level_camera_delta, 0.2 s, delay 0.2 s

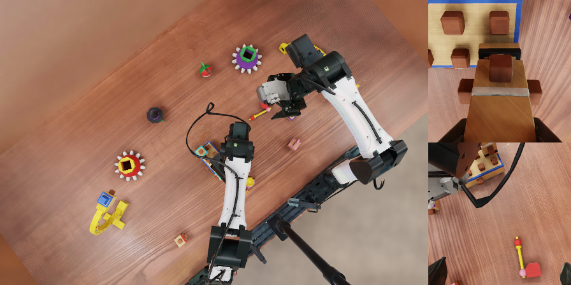R 158 1001 201, -53 81 -25, -29 10 95, 73. L 23 1164 9, -21 95 -22, 67 -2 -74, 31. Camera 1273, 0 100 9, 100 0 0

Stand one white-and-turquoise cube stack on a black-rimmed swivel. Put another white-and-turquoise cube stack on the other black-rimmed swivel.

R500500500500500500501 L499507496501499499469
